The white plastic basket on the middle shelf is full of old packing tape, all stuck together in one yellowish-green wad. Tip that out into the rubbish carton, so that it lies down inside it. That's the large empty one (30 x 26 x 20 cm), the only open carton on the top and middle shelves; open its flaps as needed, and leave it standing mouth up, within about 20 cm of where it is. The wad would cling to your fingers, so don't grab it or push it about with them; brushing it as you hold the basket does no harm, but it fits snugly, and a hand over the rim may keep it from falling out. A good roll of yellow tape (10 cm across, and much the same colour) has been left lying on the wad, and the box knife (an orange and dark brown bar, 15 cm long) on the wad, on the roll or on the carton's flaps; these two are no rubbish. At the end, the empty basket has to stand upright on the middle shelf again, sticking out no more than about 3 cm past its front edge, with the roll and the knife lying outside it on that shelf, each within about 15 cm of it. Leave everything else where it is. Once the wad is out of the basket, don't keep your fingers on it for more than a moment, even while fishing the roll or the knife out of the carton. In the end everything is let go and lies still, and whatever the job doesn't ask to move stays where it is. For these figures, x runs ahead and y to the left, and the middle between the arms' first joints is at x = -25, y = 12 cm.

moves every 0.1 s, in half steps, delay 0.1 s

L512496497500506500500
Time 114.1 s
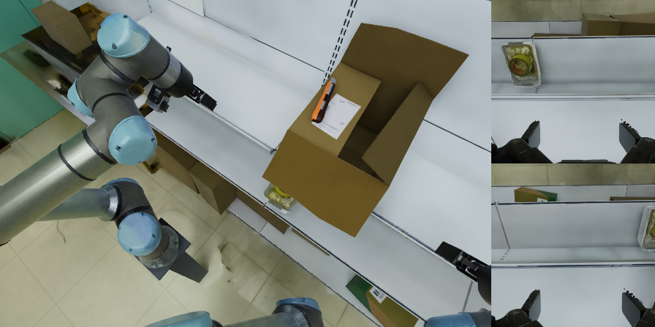C561 R615639270529588539421499561087 L471639379529588537421501561087

L551482488498520497500
L605460473498542492500
L656440457498562489500
L692424436501578486500
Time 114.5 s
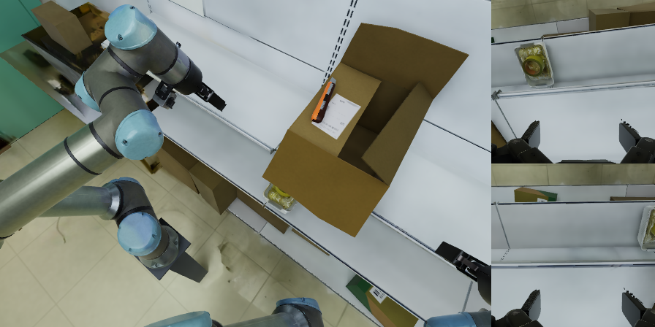C561 R615639270529588539421499561087 L487633375540587528436505577087

L715414415502588480500
L722406392504596475500
L716406378507598473500
L701408368508594470500
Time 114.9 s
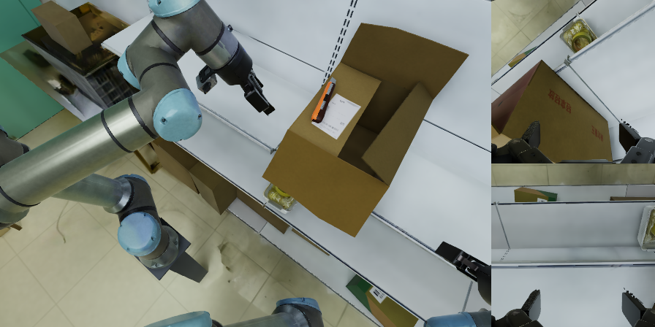C561 R615639270529588539421499561087 L526617357560580500490508599087

L676416369508584470500
L642428382506572471500
L604444404506556475500
L563464437504536484500
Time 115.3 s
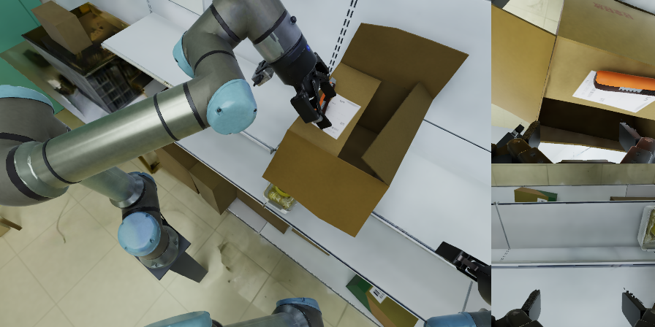C561 R615639270529588539421499561087 L554604335567569472538501592087

L527484470503514494500
L508496493
L500500500
hold
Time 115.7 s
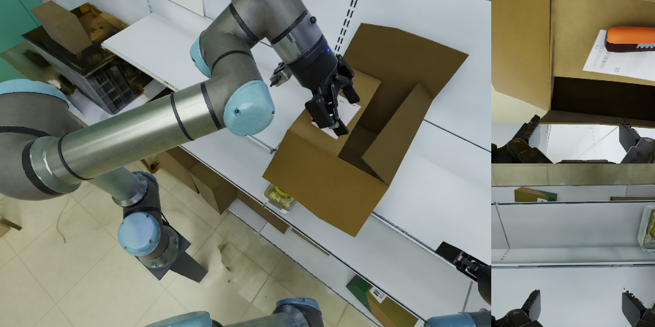C561 R615639270529588539421499561087 L557602332567567468544499590087

hold
L507508496499500498463
L513518495499500498463
L518526492500500500464
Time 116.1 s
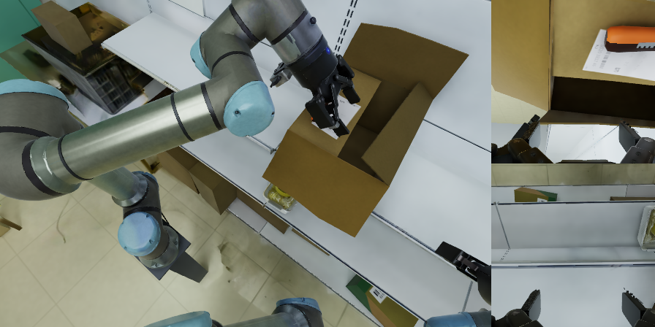C561 R615639270529588539421499561087 L558603331568566468544499590070

L519526493501500502481
L521528492
L521528492
L518528492
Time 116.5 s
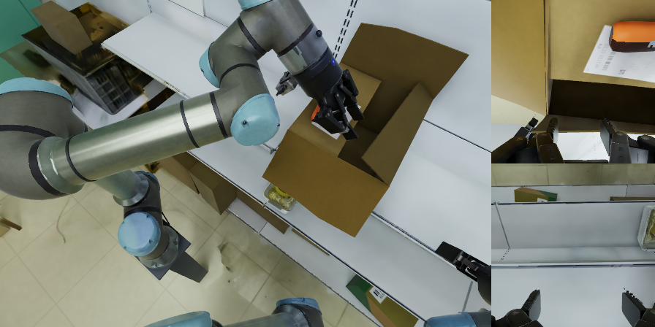C561 R615639270529588539421499561087 L562608330567567469544498590051

L518528492
L518528492
L521528492
L519528493
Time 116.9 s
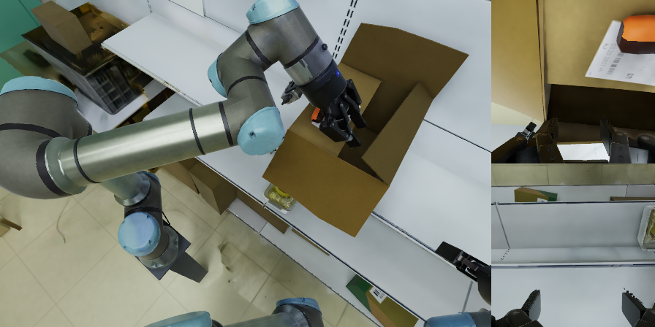C561 R615639270529588539421499561087 L565612328567567469544498590051

L519528493
L518528492
L518526492
L522524490
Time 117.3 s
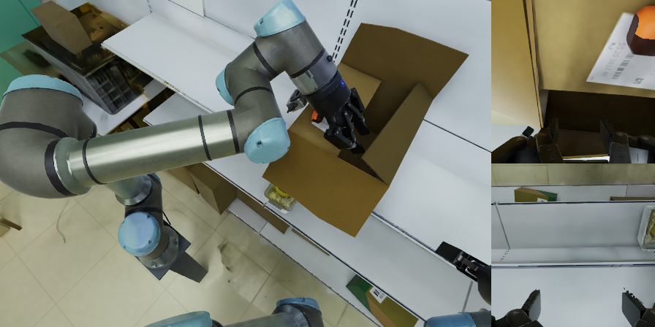C561 R615639270529588539421499561087 L568617327567567469544498590051

L526520489499502498500
L528518488
L528518488
L527518486502502499500
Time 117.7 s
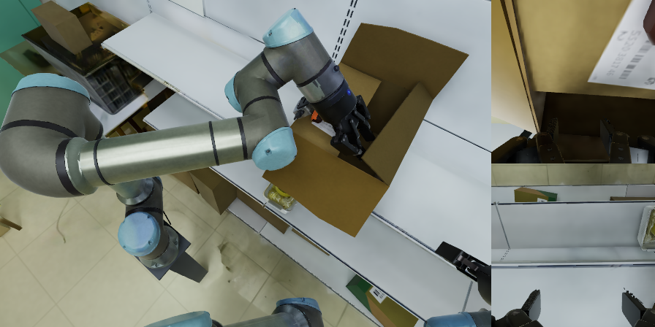C561 R615639270529588539421499561087 L573620325568566468544498590051

L522514490
L514496492502502496500
L510480494501502495500
L512470493503504494500
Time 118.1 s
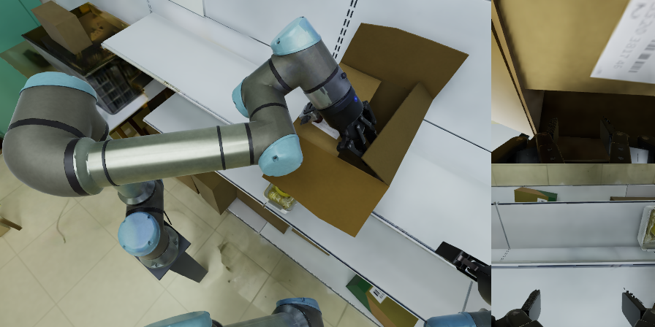C561 R615639270529588539421499561087 L576620323569565468545497589051

L512468493503504494500
L511470491501504495500
L512470493501504495500
L512472493501504495500
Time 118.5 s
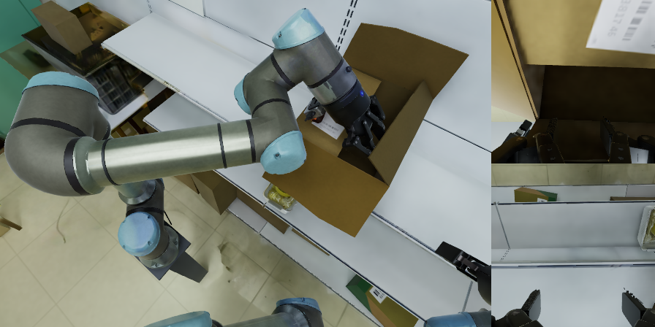C561 R615639270529588539421499561087 L578614322570563467547494588051

L516476488504504495500
L521482485504504495500
L525482483503504494500
L526484485503504494500
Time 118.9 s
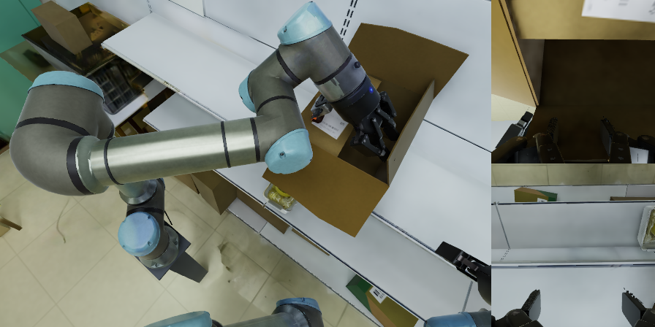C561 R615639270529588539421499561087 L581611320571561466549490587051

L525482483503504494500
L525482483503504494500
L521484485501502495500
L523486484503504494500
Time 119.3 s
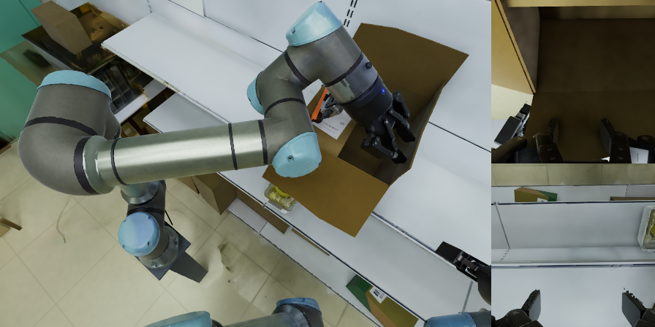C561 R615639270529588539421499561087 L585607317573559466551487585051

L525488483503504494500
L527488482505504492500
L525488483503504494500
L520490486503504494500
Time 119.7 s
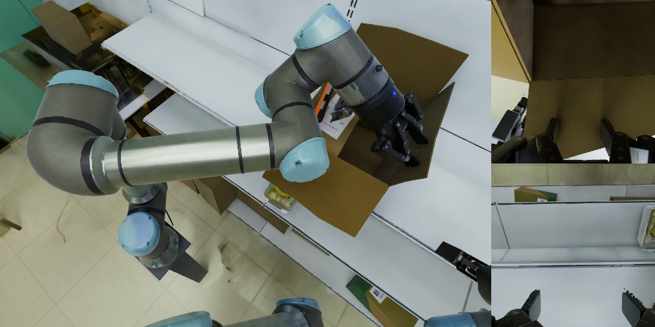C561 R615639270529588539421499561087 L589605314575557465552483584051

L504484495
L489480504
L481476511
L479474515
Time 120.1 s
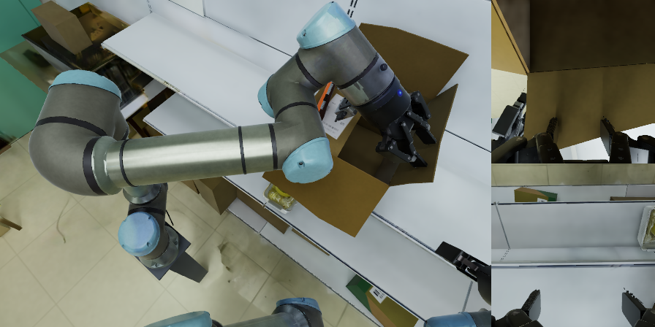C561 R615639270529588539421499561087 L589602314575556465553482583051

L479474512
L479472512
L479474512
L487482510
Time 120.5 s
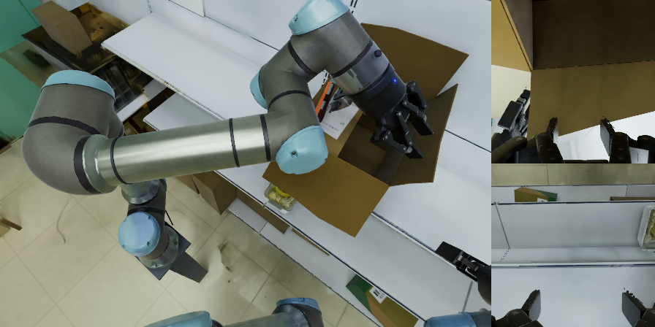C561 R615639270529588539421499561087 L585598316575556465553482583051

L493492504
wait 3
L499500503498498501500
L499504505497494506500
L499510510493486511500
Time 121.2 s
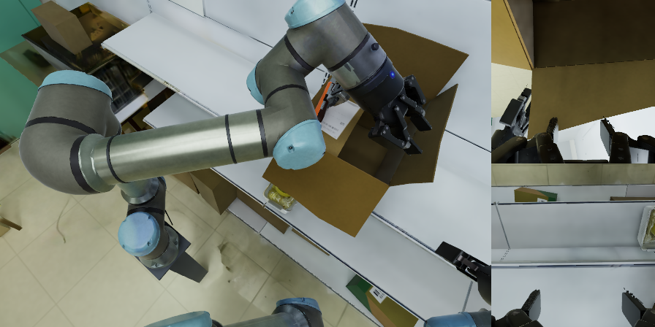C561 R615639270529588539421499561087 L584598317575556465552483584051

L497514515491478517500
L496520521487470522500
L490526527486464527500
L486526531483458531500
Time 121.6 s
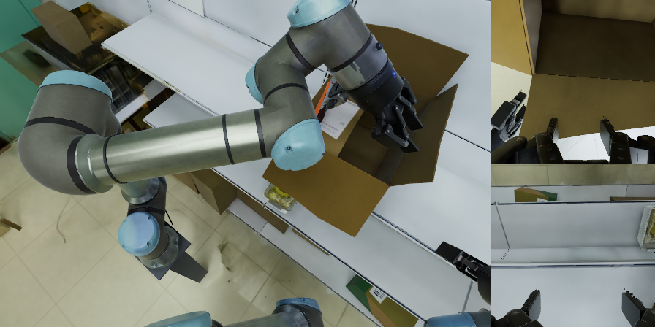C561 R615639270529588539421499561087 L584601321572564474538495592051

L481528534484454532500
L477528539484448532500
L470530543486444531500
L464526545488440530500
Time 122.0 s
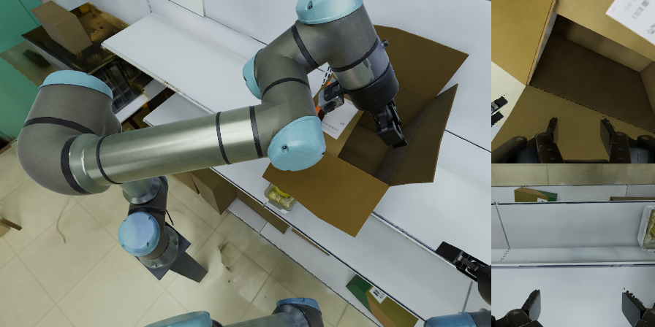C561 R615639270529588539421499561087 L580607328564576489506509599051

L457524549489438529500
L452518549492436526500
L447514552495434524500
L444508551498436520500
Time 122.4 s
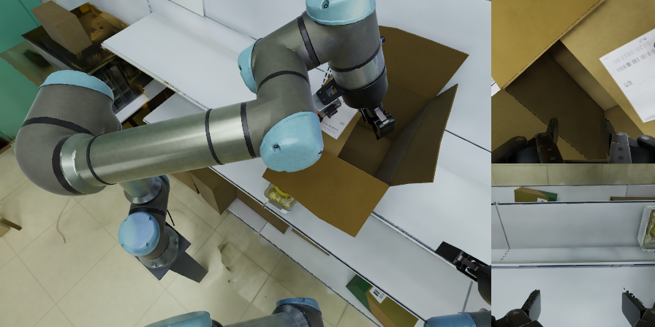C561 R615639270529588539421499561087 L571611337550586508465512593051

L444502551500436516500
L443496550504440511500
L446492546508444509500
L446488543509448507500
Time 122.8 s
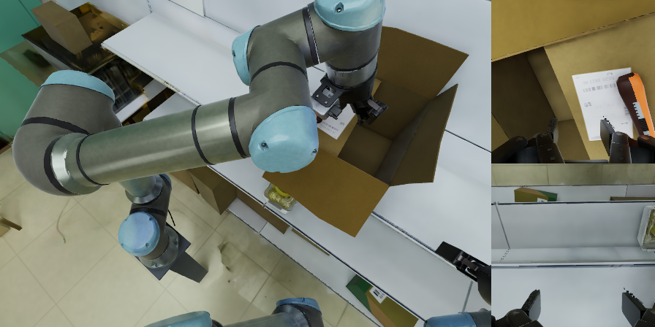C561 R615639270529588539421499561087 L561611346535590527431506572051

L452484540509454504500
L456482535510460501500
L464482530510466501500
L470484524509472499500
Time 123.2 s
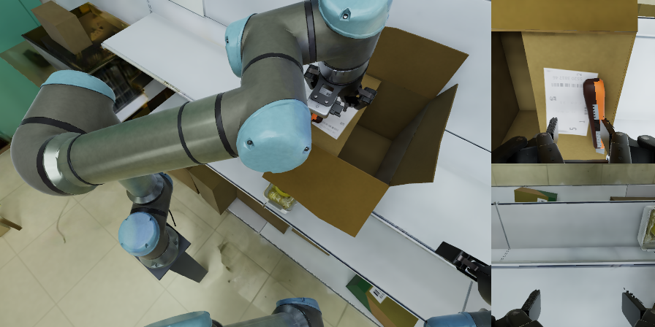C561 R615639270529588539421499561087 L552608353525588540414501551051

L481488518506480499500
L487494510504488500500
L495496503
hold
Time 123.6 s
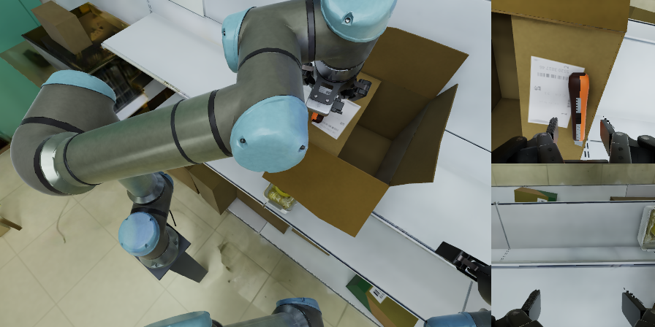C561 R615639270529588539421499561087 L549607356521587545410499543051

hold
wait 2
L503512505
L505520509
L505526513
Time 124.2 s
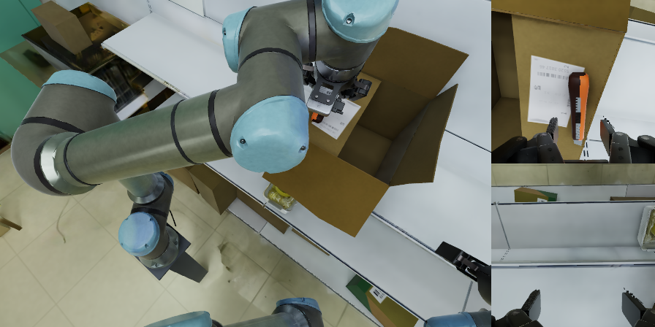C561 R615639270529588539421499561087 L550608356521587545410499543051

L504522511
L503520512
L502518511
L501512509
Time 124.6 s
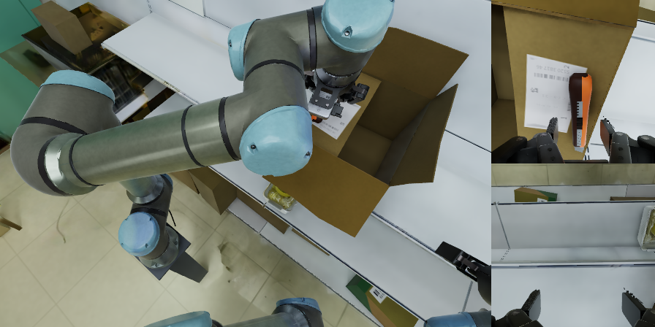C561 R615639270529588539421499561087 L551612358521587545410499543051

L502512508
L502512508
L502514508
L501512506
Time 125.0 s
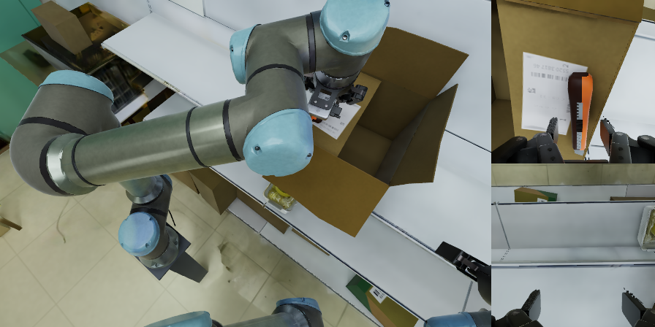C561 R615639270529588539421499561087 L551614360521587545410499543051

L501512506
L501512506
L501510506
L500508504
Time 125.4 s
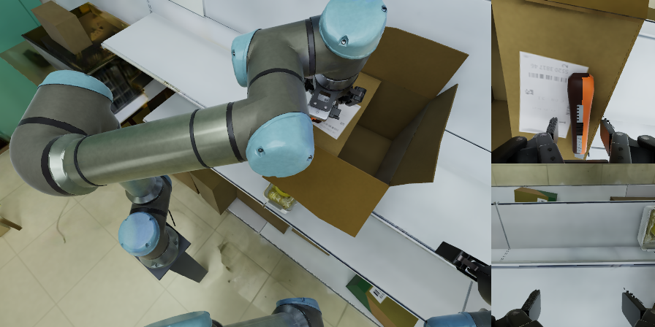C561 R615639270529588539421499561087 L552616360521587545410499543051

L500508504
L500508504
L500506504
L500508504
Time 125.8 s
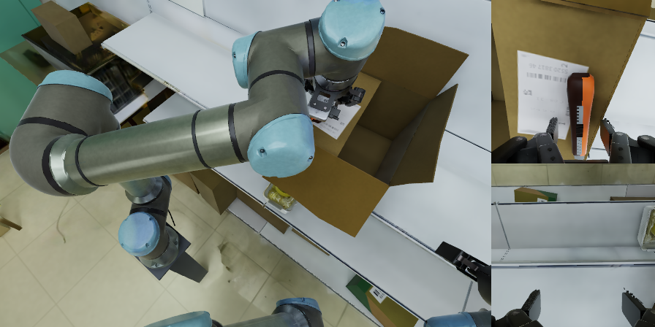C561 R615639270529588539421499561087 L552617361521587545410499543051

L500508504500502500500
L500508504
L500506504
L499504503
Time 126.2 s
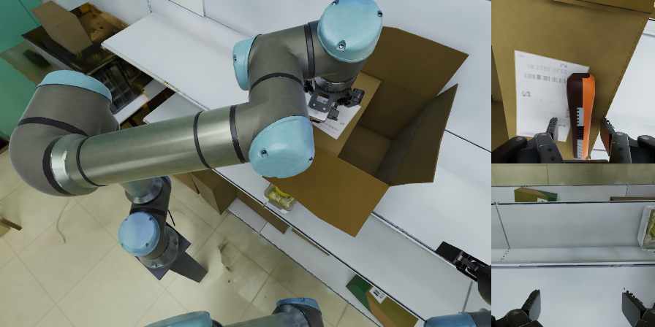C561 R615639270529588539421499561087 L552618361521587545410499543051

L499504503
L499506503
L500506504
L500506504
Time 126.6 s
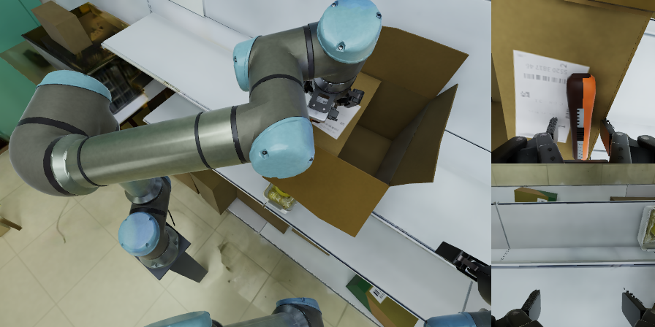C561 R615639270529588539421499561087 L552619362521587545410499543051

L499504503
hold
hold
hold
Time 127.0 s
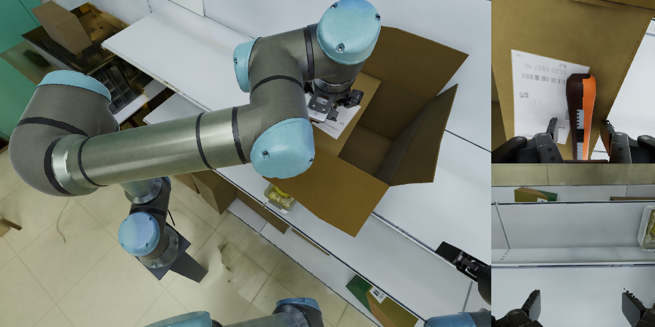C561 R615639270529588539421499561087 L552619362521587545410499543051

hold
L499500503500500500460
L498500501500500500460
L498498501500500500460
L500500500500500500467
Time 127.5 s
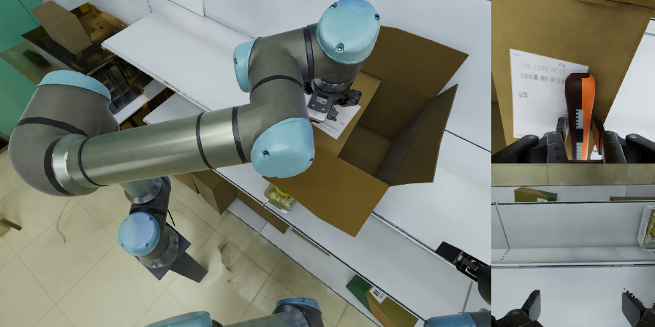C561 R615639270529588539421499561087 L552619362521587545410499543025

L500500500500500500475
L502500499500500500475
L502500499500500500475
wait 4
L500488500
L500476500
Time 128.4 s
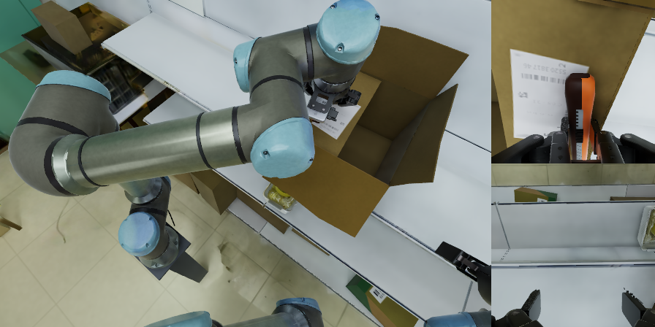C561 R615639270529588539421499561087 L552619362521587545410499543025

L500466500
L500466500
L500466500
L500468500
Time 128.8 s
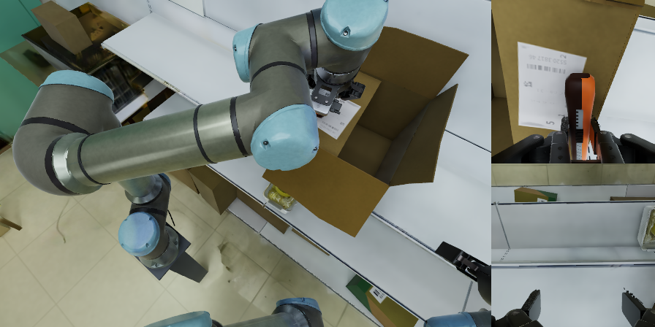C561 R615639270529588539421499561087 L552612362521587545410499543025

L500468500
L500470500
L500482500
L500494500
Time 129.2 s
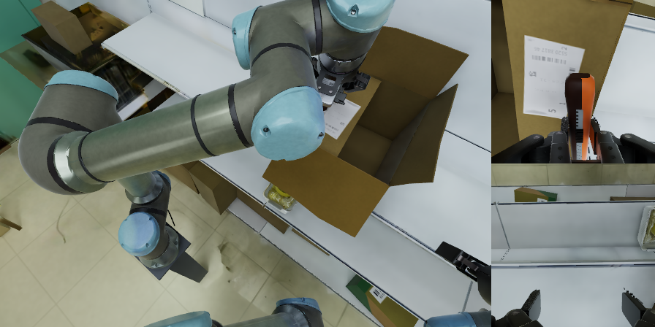C561 R615639270529588539421499561087 L552607362521587545410499543025

hold
hold
L486506508500498500490
L450518525497492502490
L393538547493482504490
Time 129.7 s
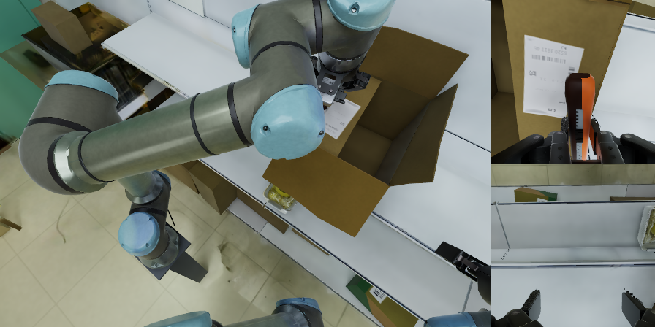C561 R615639270529588539421499561087 L550609364520587545409499542025

L338558560491474508490
L294580564489468509490
L265598557487464510490
L248614542484460509490
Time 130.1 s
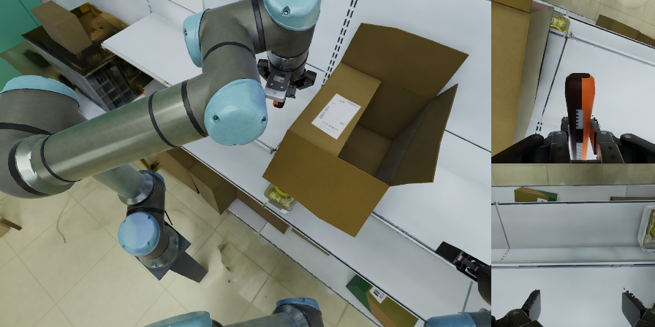C561 R615639270529588539421499561087 L516622374507591542403496525025

L249626520484458509490
L258632499483458507490
L283628482485462506490
L319614472487468505490
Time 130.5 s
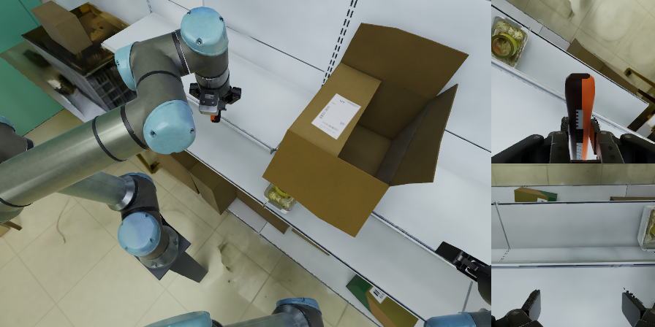C561 R615639270529588539421499561087 L472645376493594532400493500025

L363592472491474505490
L415560478495484503490
L462526490498492501490
L491506496
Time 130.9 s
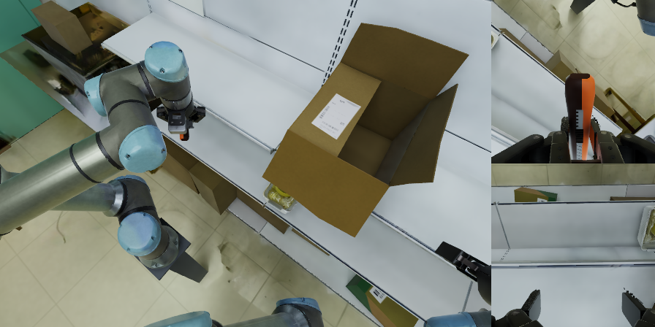C561 R615639270529588539421499561087 L454658372487595527401490488025

hold
hold
hold
L508522505498498504490
L526582517495494512490
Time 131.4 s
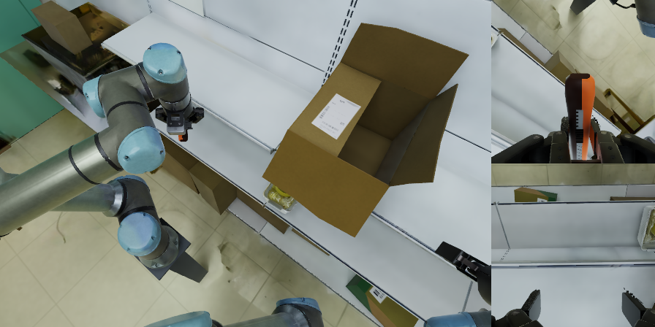C561 R615639270529588539421499561087 L454658372487595527401490488025

L543670526494488525490
L538748522494484536490
L504794502494480545490
L453802479496480549490
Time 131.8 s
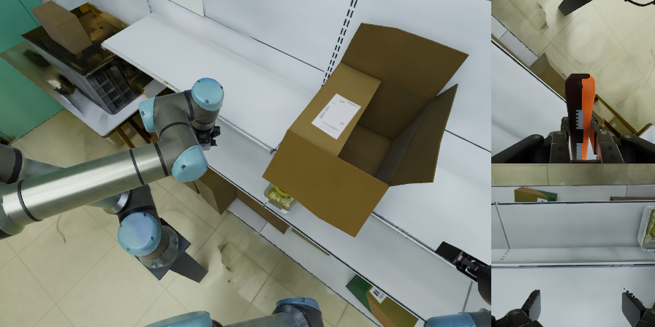C561 R615639270529588539421499561087 L460697375466592521407470480025

L402776460501482548490
L373726450503486545490
L374660451504490535490
L408590466503494524490
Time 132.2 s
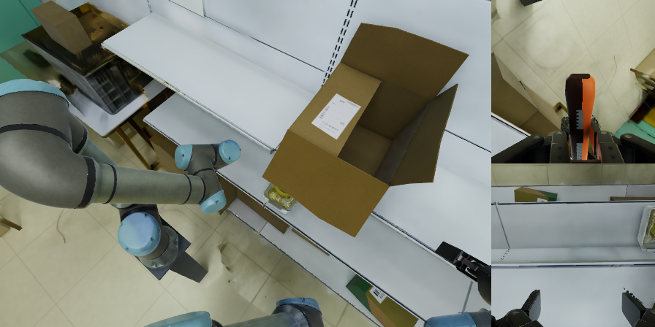C561 R615639270529588539421499561087 L440741368440578517421446471025

L455538482502498511490
L488508495
hold
hold
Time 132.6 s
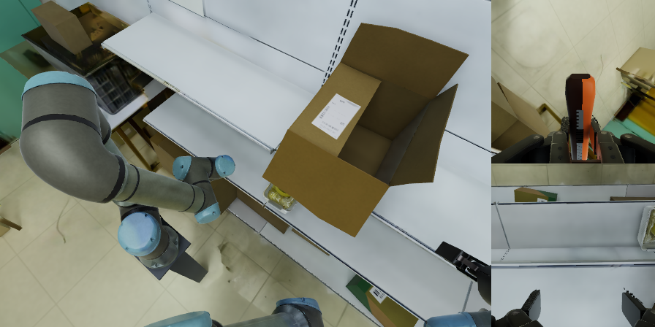C561 R615639270529588539421499561087 L434745365436575517424442470025

hold
L509504507502498496490
L535514524508492493490
L571532549517484485490
L602552575525476479490
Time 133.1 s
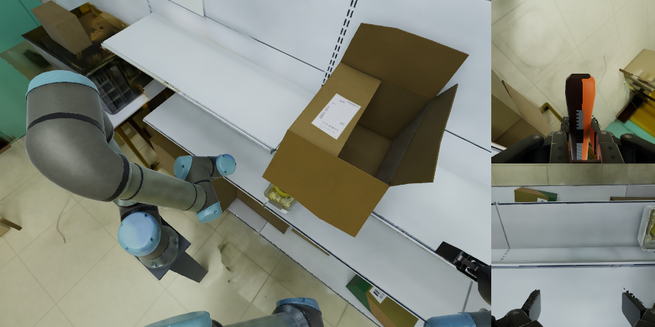C561 R615639270529588539421499561087 L440748369438577518423447464025

L619574595530470473490
L626592611533464469490
L619608620535462468490
L604618622535462468490
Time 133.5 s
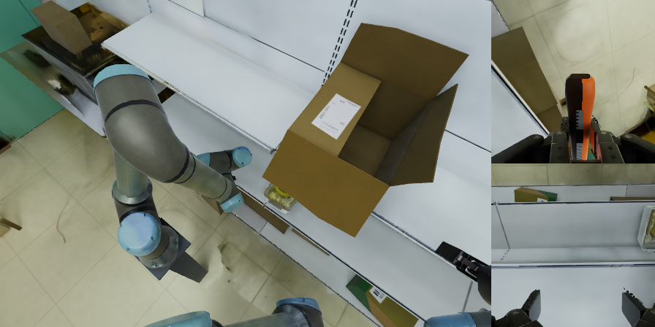C561 R615639270529588539421499561087 L462763388449583522426471439025

L584618615532464472490
L563610600529468474490
L543590577523476480490
L521558548513484487490
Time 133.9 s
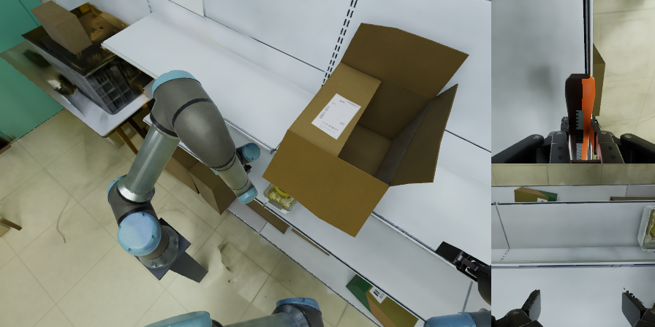C561 R615639270529588539421499561087 L475783407459586529437496422025

L508526521506492494490
L501506506
hold
hold
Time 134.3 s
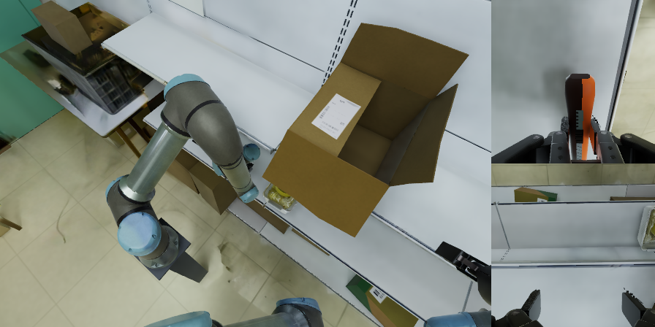C561 R615639270529588539421499561087 L476786410460587530440500420025

hold
L499508498
L499512498
L500514500
L501510502
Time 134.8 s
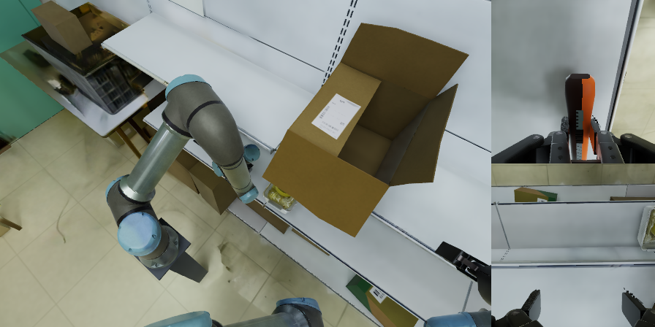C561 R615639270529588539421499561087 L476788409460587530440500420025

L501510502
L501508502
L500508500
L501508502
